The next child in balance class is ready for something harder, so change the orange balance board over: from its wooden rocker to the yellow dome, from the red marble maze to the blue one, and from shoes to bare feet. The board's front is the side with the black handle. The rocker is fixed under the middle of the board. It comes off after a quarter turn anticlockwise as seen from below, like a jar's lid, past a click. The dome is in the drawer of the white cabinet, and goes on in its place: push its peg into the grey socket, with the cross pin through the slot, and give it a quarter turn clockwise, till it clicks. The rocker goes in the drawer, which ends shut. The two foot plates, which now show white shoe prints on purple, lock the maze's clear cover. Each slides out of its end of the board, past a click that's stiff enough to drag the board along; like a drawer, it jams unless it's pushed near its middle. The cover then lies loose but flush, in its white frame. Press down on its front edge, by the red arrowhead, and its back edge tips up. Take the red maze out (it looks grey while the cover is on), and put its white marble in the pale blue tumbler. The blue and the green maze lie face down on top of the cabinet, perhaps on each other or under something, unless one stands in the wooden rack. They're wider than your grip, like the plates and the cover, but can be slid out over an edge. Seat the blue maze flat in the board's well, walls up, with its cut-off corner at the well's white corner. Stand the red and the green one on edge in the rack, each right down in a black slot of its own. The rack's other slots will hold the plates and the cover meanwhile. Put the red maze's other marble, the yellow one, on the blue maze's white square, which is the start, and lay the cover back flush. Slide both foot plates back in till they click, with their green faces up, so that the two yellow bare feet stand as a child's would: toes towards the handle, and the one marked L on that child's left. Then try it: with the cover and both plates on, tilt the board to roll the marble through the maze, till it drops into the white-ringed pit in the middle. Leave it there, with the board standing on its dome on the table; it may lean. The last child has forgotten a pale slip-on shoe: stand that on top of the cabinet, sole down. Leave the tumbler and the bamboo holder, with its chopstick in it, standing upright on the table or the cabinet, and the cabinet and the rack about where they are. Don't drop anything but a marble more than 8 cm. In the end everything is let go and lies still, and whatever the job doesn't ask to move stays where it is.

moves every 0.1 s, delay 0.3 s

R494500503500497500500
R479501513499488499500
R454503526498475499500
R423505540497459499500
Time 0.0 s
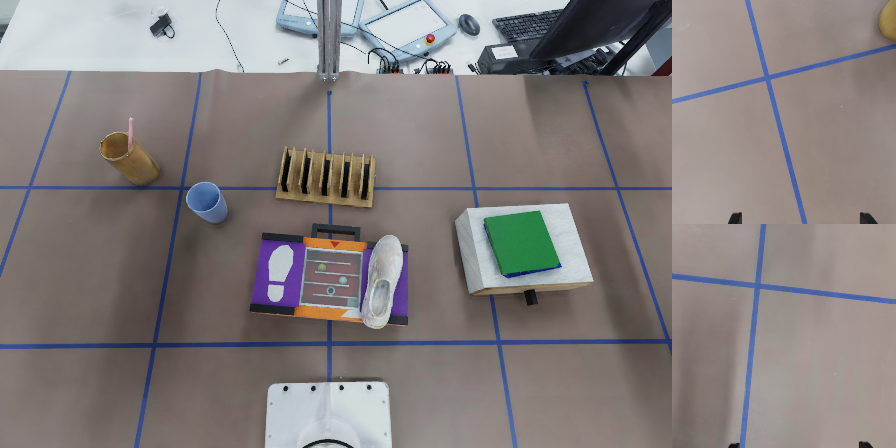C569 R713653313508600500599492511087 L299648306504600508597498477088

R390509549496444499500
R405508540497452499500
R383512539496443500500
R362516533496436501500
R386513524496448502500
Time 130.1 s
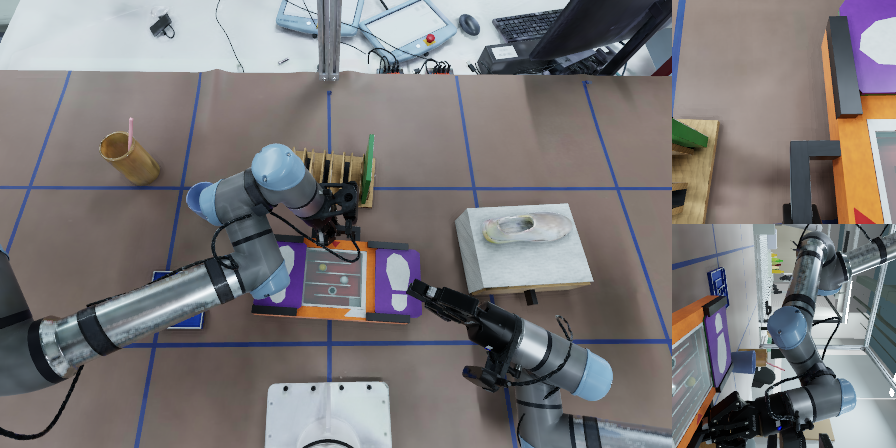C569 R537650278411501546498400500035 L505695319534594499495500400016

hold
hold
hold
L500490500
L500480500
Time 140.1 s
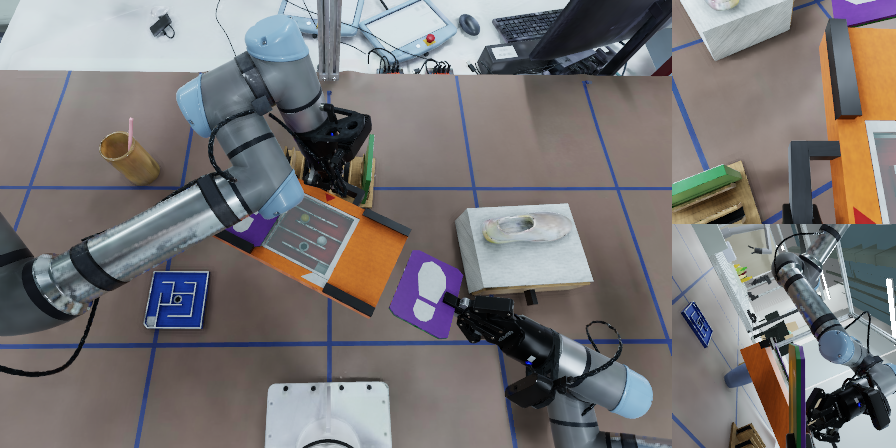C569 R551649272412500547522412542007 L505658330530592477455493411016

R499500501414500547492
R499501501412500548492
R499501501410500549492
R499501501408500550492
R500501501406500551492
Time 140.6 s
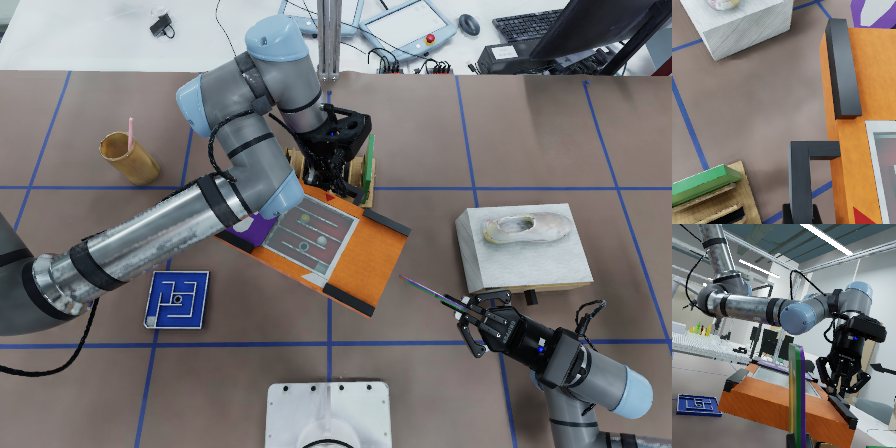C569 R551649272411500546545480587007 L505658330530592477455493411016

R500501500403500552492
R500501500401500553492
R500501500399500554492
R500501500417500545492
R500500500435500535492
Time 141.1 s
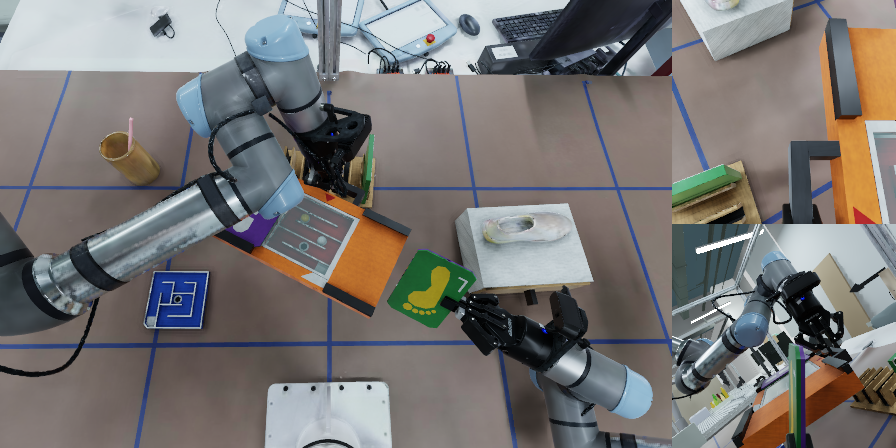C569 R551649272411500546536563569007 L505658330530592477455493411016

R500500501452500526492
R500500501470500516492
R500500501483500509492
R500500501492500504492
R500500501496500502492
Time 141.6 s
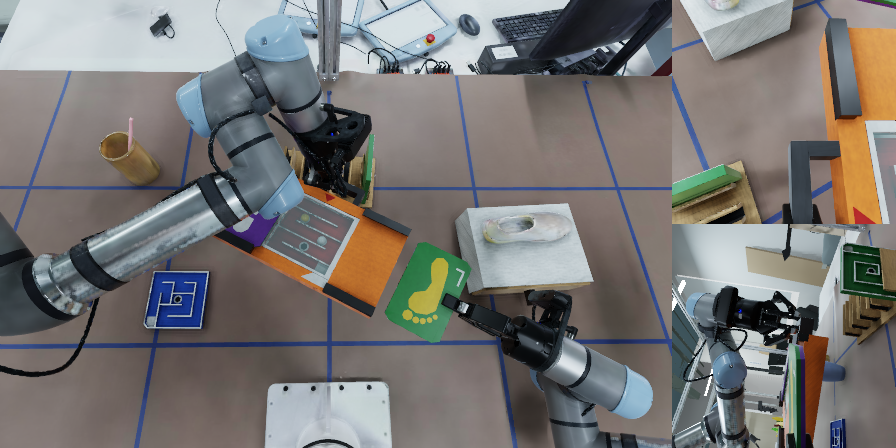C569 R551649272411500546505599509007 L505658330530592477455493411016

hold
hold
hold
hold
hold
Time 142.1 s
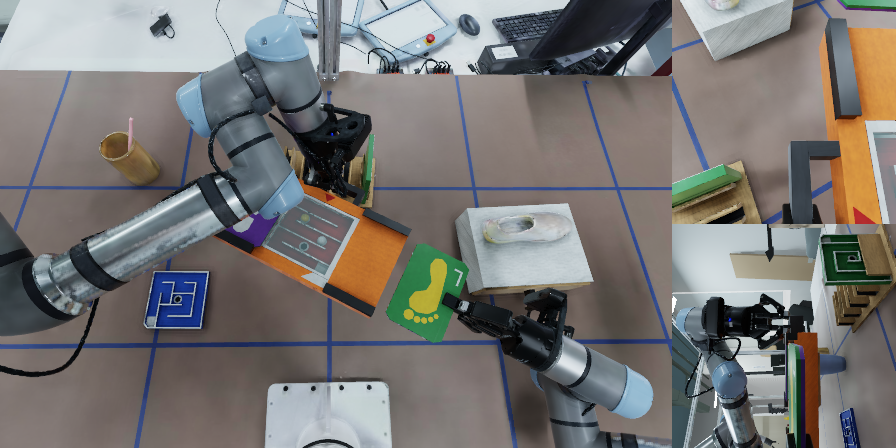C569 R551649272411500546499600498007 L505658330530592477455493411016

hold
L500506500
L500512500
L500517500
L500517499
L500520497500498500490
L498522497
